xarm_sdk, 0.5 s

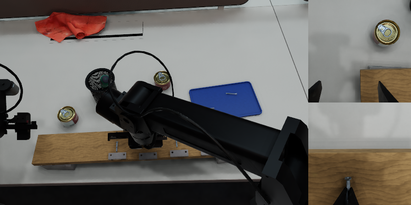R 260 55 75, 19 0 -98, 6 -100 1, 3. L 274 375 141, 50 1 -86, 0 -100 -1, 57. Camera -3 -10 691, 53 7 -85, 3 -100 -7
right.set_servo_cartesian([260.0, 55.0, 75.2, 179.4, -10.7, 3.4])
right.set_gripper_position(31)
left.set_servo_cartesian([274.4, 374.6, 140.7, -179.5, -30.2, 0.0])
left.set_gripper_position(557)

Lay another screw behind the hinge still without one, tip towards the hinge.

right.set_servo_cartesian([259.8, 56.2, 71.9, 179.3, -10.2, 3.5])
right.set_gripper_position(196)
left.set_gripper_position(561)
